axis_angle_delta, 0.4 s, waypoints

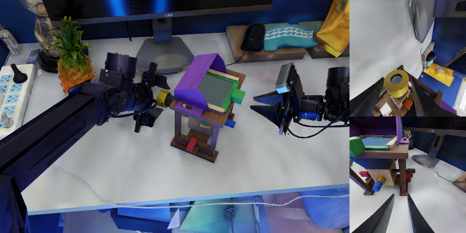R 437 -316 91, 59 73 -35, 78 -63 0, 26. L 528 -98 71, 41 -62 -66, 54 -42 73, 55. Camera 71 -12 607, 59 -15 -80, -25 -97 0

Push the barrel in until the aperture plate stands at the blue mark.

right rotation: 0.25 0.96 -0.15 0.1; gripper: 2.6
left position: 0.1 0.0 0.1; rotation: -0.60 -0.74 0.32 0.1; gripper: 3.7
